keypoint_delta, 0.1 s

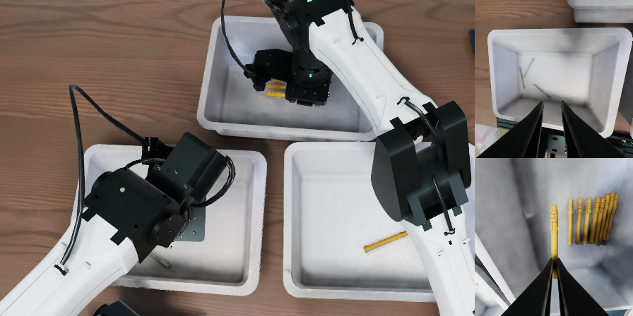R 48 787 439, -2 100 5, 21 -5 98, 7. L -166 709 207, -15 94 30, 99 17 -1, 26. Camera 873, -9 92 38, 100 10 0

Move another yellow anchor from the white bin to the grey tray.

R500530513499500507494500498 L495495507507504485515512475
